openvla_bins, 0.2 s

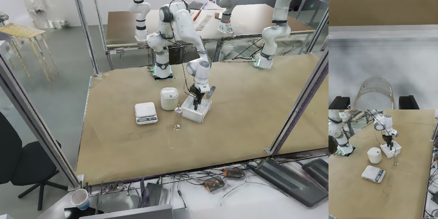R 251 -26 1507, -1 73 68, -49 59 -64, 52. Camera 1051, 0 -74 -68

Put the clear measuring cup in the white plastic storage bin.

128 129 129 128 128 128 46
